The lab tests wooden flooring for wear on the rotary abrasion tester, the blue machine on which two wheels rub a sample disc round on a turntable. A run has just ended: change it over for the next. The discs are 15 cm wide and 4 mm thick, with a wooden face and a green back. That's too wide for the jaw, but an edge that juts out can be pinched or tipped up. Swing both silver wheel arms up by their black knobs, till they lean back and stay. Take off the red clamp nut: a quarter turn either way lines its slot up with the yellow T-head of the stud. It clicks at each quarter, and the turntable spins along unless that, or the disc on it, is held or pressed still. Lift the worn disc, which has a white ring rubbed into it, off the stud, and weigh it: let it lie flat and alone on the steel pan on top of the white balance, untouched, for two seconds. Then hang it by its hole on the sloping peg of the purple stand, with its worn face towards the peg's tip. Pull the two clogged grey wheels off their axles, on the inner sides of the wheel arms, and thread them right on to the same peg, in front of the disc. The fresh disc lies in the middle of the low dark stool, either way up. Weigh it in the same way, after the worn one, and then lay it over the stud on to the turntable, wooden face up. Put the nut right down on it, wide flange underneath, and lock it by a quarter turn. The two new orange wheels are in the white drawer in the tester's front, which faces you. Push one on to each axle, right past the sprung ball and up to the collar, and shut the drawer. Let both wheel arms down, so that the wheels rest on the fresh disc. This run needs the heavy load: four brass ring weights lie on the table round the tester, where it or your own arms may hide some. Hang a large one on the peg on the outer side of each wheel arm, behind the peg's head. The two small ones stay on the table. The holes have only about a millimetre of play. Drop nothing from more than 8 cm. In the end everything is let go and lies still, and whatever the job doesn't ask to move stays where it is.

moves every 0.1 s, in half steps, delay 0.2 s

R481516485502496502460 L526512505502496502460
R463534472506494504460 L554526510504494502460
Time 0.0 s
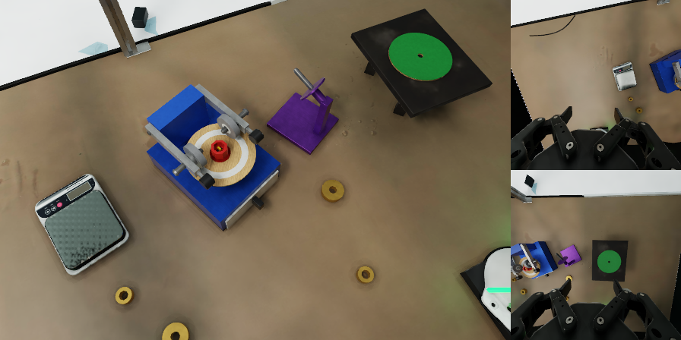C565 R578591404498600496591504541090e625530296 L351588291502600493596500527090e390529182

R452544462510492504463 L571534513506494504463
R471526475506496502473 L542520508506494502473
R475524477506496502483 L536518508504494502483
R465530476506494504493 L548524510504494502492
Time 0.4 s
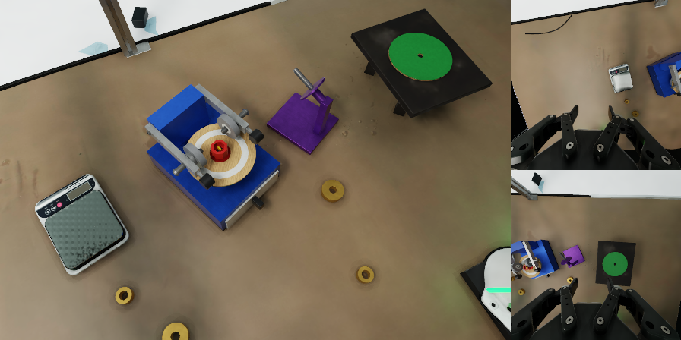C565 R571597399496600500589504546063e626529291 L362593293501600495595501530063e392528179

R452544462508492504500 L569532513506494504500
R471526475506496502500 L546520508506494502500
R475524479506496504500 L536518506504494502500
R467530474506494504500 L546524510504492502500
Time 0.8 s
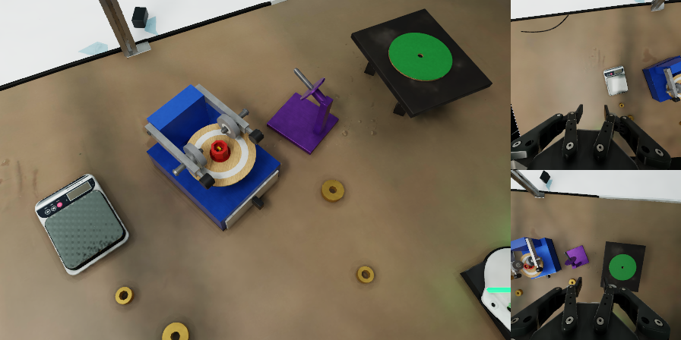C565 R563604393494600503587504550050e627528286 L372598295499600498594502534050e395528177

R452542462508492504500 L569534515506492504500
R469526475506496502500 L544520508506496504500
R475522479506496502500 L536516506504496502500
R467530474506494504500 L546522508504492502500
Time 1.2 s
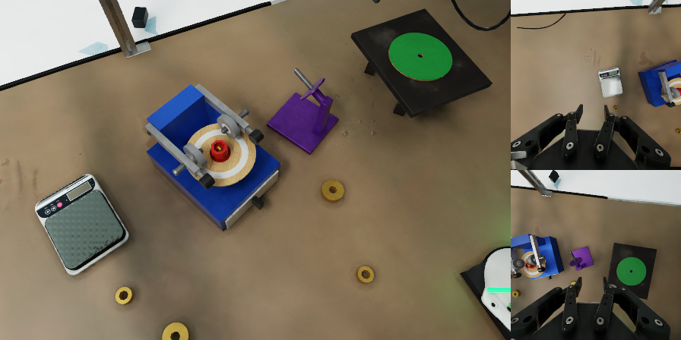C565 R555611387491599507584504554050e627527283 L383603297497600501592502539050e397527176

R452542464508492504500 L567534515506492504500
R471528477506496504500 L544524510506496504500
R475522481506496504500 L536518510504494502500
R467528472506494504500 L546520510504492502500
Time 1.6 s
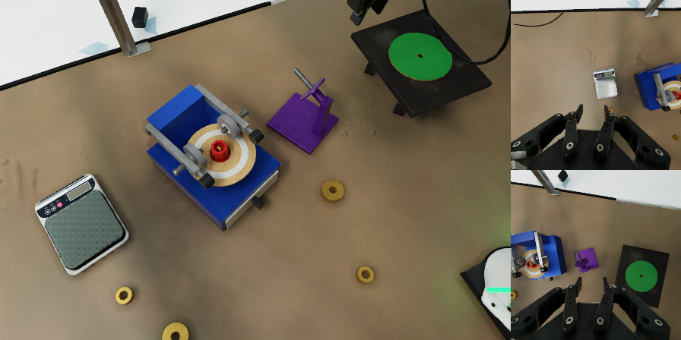C565 R548617382488599510582504558050e627527280 L394608299495600504590503543050e398527176

R452542460508492504500 L567532515506494504500
R469528475506496502500 L544524510504496504500
R475522481506496502500 L534520510504494502500
R467528476506494504500 L545520512506492502500
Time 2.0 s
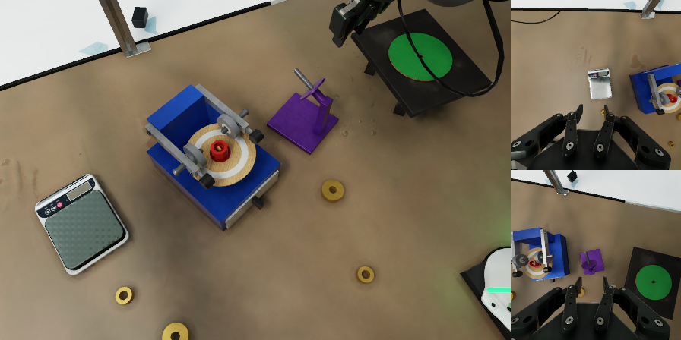C565 R541624376485598514579503562050e627527279 L404613301493600507588503547050e400528177

R452542464508492504500 L567530515506494504500
R469530477506496504500 L544522510504496504500
R473524483506496502500 L534520512504494502500
R465528476506494502500 L545522514506492502500
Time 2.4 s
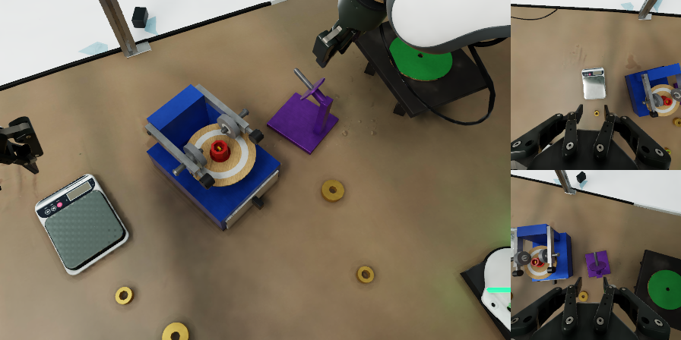C565 R533630370482597517576503565050e625527279 L415618303491599510586503550050e400528180

R452542464508492504500 L569532515506492504500
R469530479506496504500 L543522512504494504500
R475526483506496504500 L533516514504496502500
R463528476506492502500 L545520514504494502500
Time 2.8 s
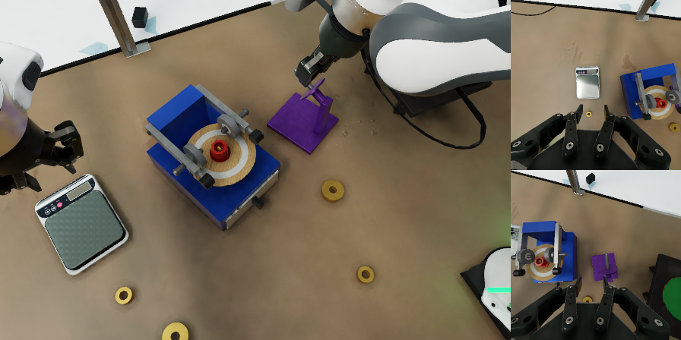C565 R526637364479596520573502569050e623528280 L425623305489599512584503555050e401529184

R450542462508492504500 L569532513506492504500
R469528479506496504500 L545522512504494504500
R492508498 L535516514504494502500
R502496504 L545520514506494502500
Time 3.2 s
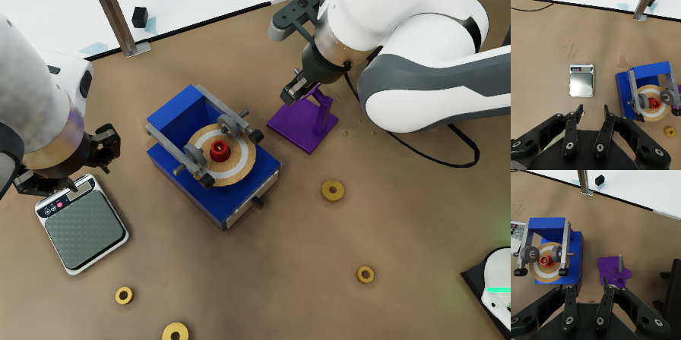C565 R518643358476594523569501572050e620528283 L436628308486598514581503558050e402531190

L567532513506494504500
L546522510504494502500
L535514516504494502500
L545518516504494504500
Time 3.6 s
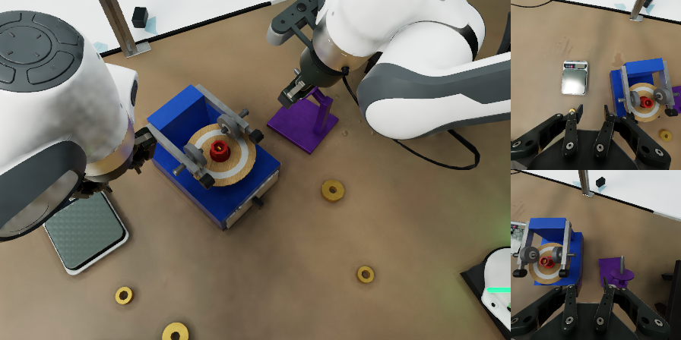C565 R518644358475594523569501572050e620528283 L447634310484597517579502562050e403534197

L567532513506492504500
L546522510504494504500
L533514514504496504500
L545518514504492502500
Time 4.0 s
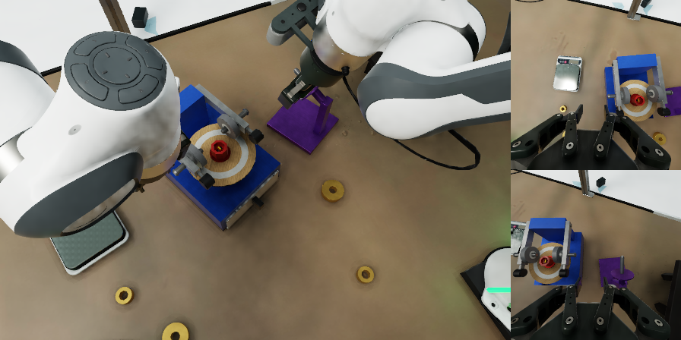C565 R518644358475594523569500572050e620528283 L457639312481596519576502565050e406538205

L565530515506492502500
L543522512504496504500
L527510513504496504500
L526508511504494502500
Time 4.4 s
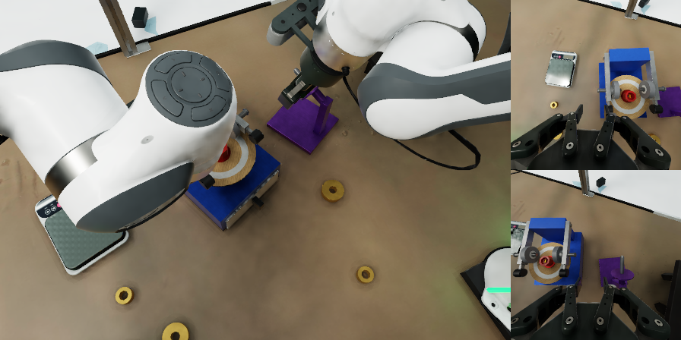C565 R518644358475594523569500572050e620528283 L467644314479595521573501568050e410543211

L532516507
L524514507502498502500
L516506509
L514504507502496502500
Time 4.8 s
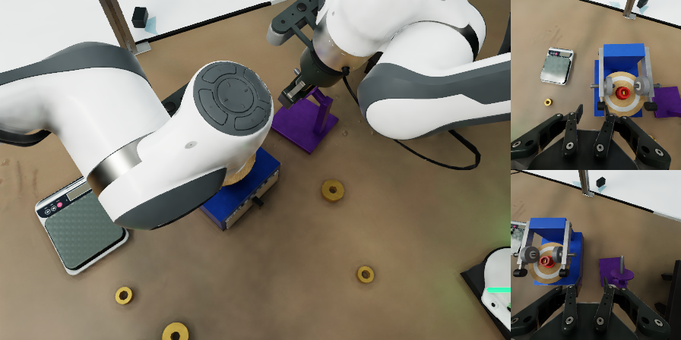C565 R518644358475594523569500572050e620528283 L473646316477595522571501570050e413546215

L514506505
L512504505
L512504505
L512504505502498502500
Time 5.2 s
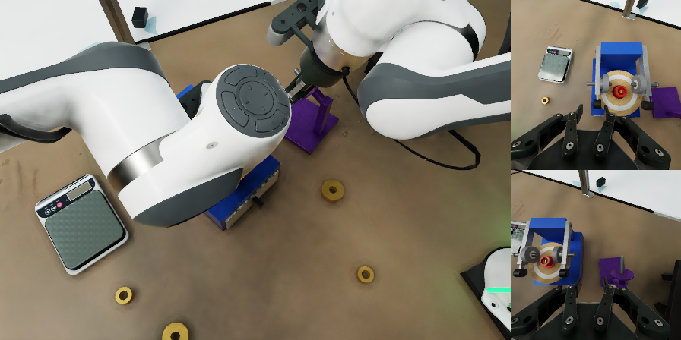C565 R518644358475594523569500572050e620528283 L476648316476594523570501572050e416549217

L508504504
L504500502
L498498502
hold
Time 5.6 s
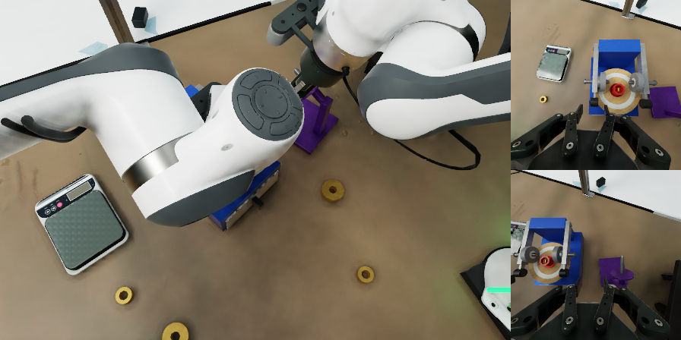C565 R518644358475594523569500572050e620528283 L479649317475594523569501572050e417550218

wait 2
L494518506
L490538510
L489552512
L491550512
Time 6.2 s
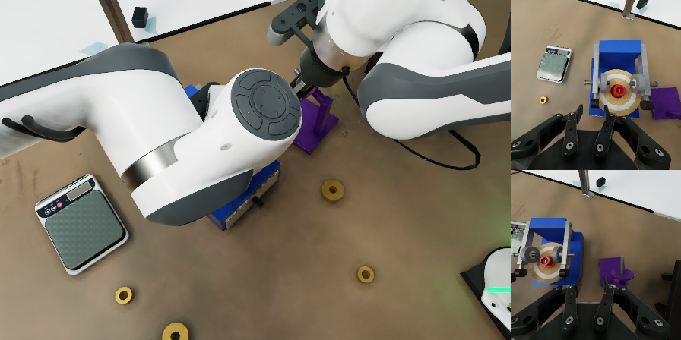C565 R518644358475594523569500572050e620528283 L477651317475594523569501572050e417551219

L494530508
L498518506
L500508502502500500460
L500502502502500500460
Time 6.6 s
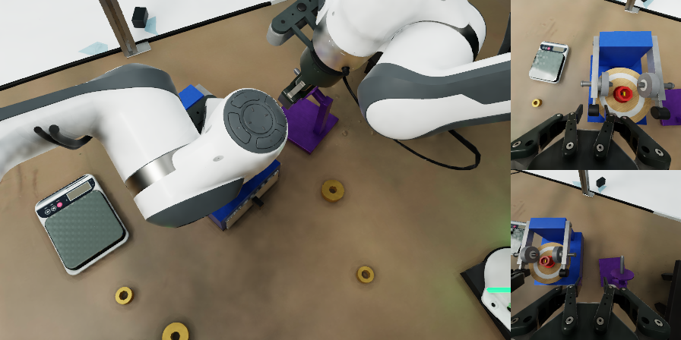C565 R518644358475594523569500572050e620528283 L475659319475594523569501572050e417553221

L502500500500500498460
L502500502500500498462
L500500500500500500472
L500502500500500500477
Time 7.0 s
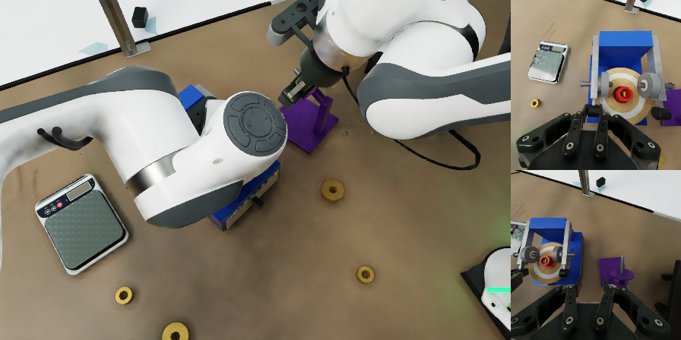C565 R518644358475594523569500572050e620528283 L475660319475594523569500572026e417554221

L500502500500500500477
L500502500500500500477
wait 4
L496466502504500504490
L494430506506500506490
L485402513508500508490
L479406519508500508490
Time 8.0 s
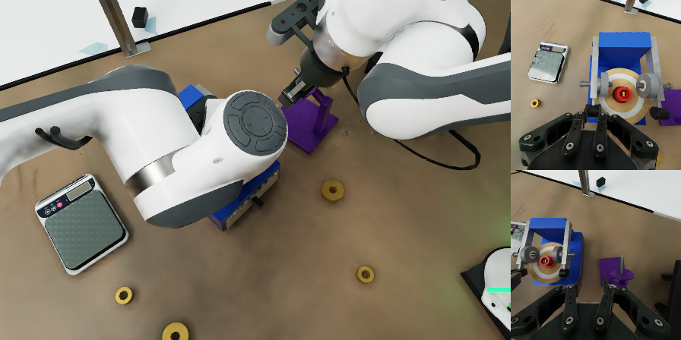C565 R518644358475594523569500572050e620528283 L475657320474593524569500572023e417553221

L475426525506500506490
L471428529506500506490
L460426538508500508490
L456432542508500508490
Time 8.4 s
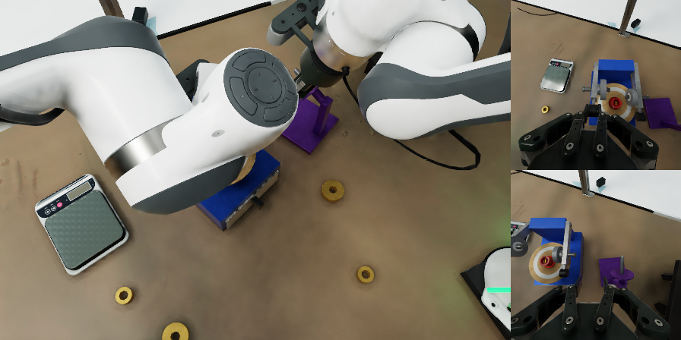C565 R518644358475594523569500572050e620528283 L471639323469591529569500572023e417548216

L454446546508500508490
L448448550506500506490
L448460552506500506490
L450470550506500506490
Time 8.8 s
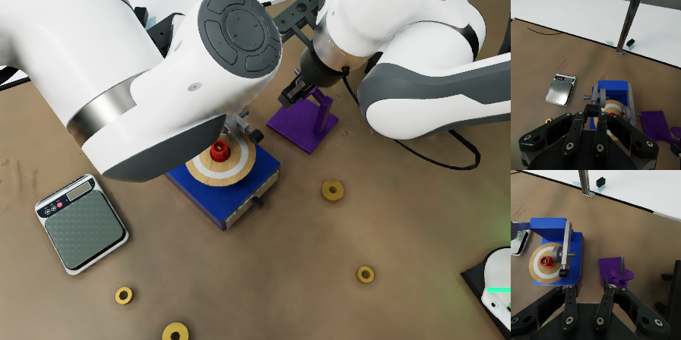C565 R518644358475594523569500572050e620528283 L462625332464587534569500572023e415547215

L466484532504500506490
L466490534504500504490
L456490544504500506490
L460492540
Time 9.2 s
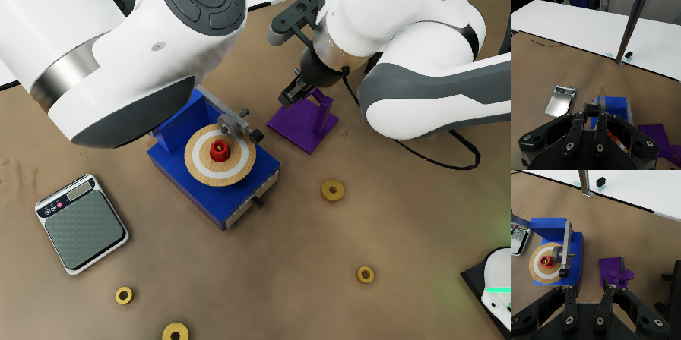C565 R518644358475594523569500572050e620528283 L453619341461584538569500572023e414548217

L462500538504500504490
L462504538506500504490
L464504536
L469508531502500502490
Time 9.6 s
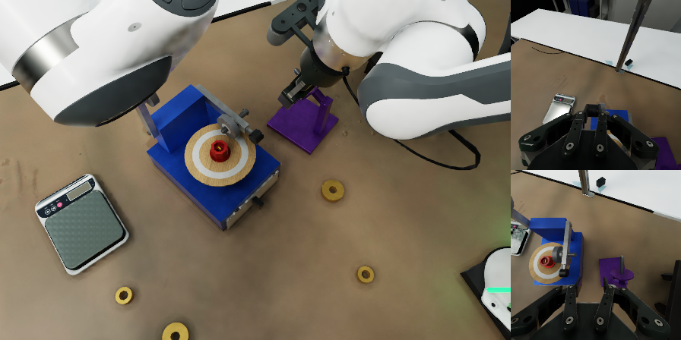C565 R518644358475594523569500572050e620528283 L444618349457581541569500572023e413550219

L475510525
L477510523502500504490
L483510519
L487508513502500502490
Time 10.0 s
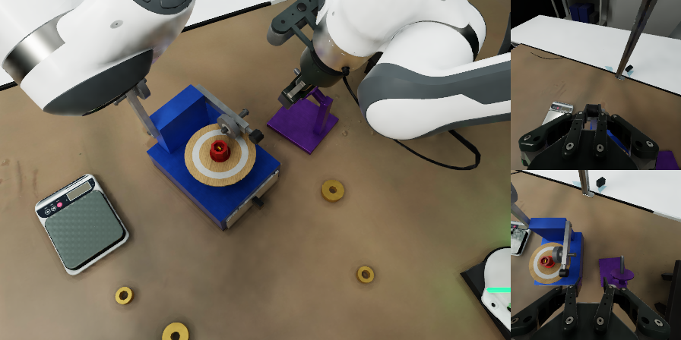C565 R518644358475594523569500572050e620528283 L437619356456579543569500572023e412552222

L492504510
L494504508
L492506510
L492506510
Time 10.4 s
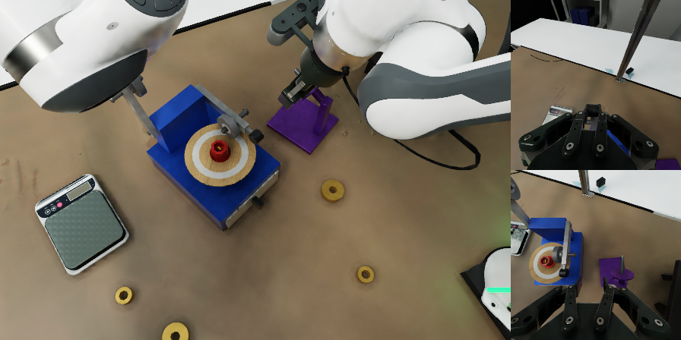C565 R518644358475594523569500572050e620528283 L435620359454578543569500572023e412554223

L496504506
L498502504
L498504504
L498502504
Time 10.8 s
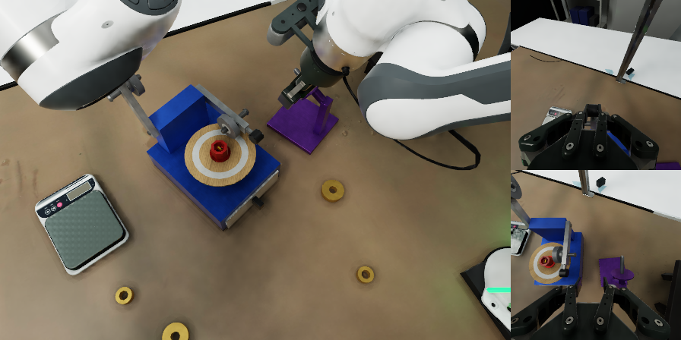C565 R518644358475594523569500572050e620528283 L433621360454578543569500572023e411555224

hold
hold
hold
L502500500500500500527
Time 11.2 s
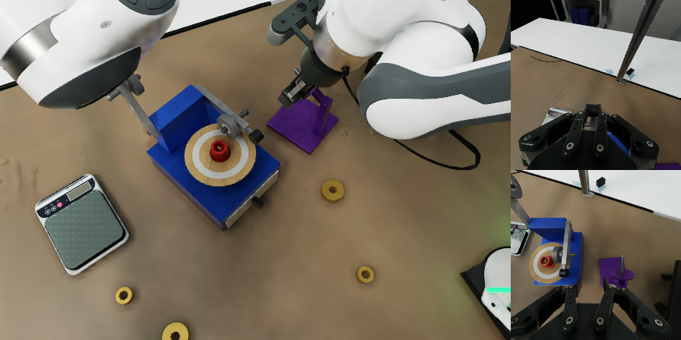C565 R518644358475594523569500572050e620528283 L432622361454578544569500572023e411555225

L502500500500500500527
L502500500500500500527
L500498500500500500519
L498498500500500500510
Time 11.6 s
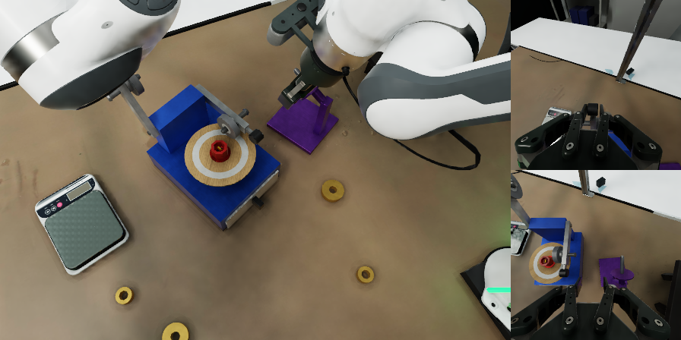C565 R518644358475594523569500572050e620528283 L433622361454578543569500572036e411555225

hold
hold
hold
hold
